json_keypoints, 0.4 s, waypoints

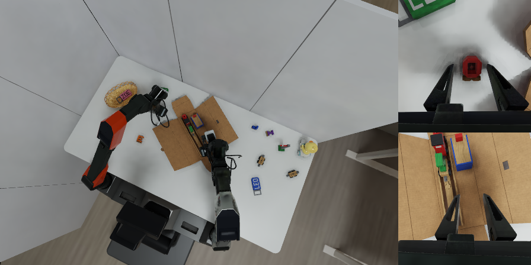R 404 -99 93, 54 46 -70, 66 -75 2, 35. L 464 202 13, 26 -3 -97, -12 -99 0, 50. Camera 224 -130 1103, 19 8 -98, 41 -91 0
{"right": {"points": [338.8, -154.6, 177.3, 385.5, -78.3, 92.7, 422.0, -119.4, 93.7]}, "left": {"points": [433.3, 205.1, 128.7, 460.3, 166.8, 12.8, 468.4, 236.4, 12.9]}}

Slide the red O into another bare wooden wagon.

{"right": {"points": [338.8, -154.6, 177.3, 385.5, -78.4, 92.7, 421.9, -119.4, 93.6]}, "left": {"points": [433.1, 203.7, 128.7, 459.7, 165.1, 13.3, 468.0, 231.8, 12.4]}}
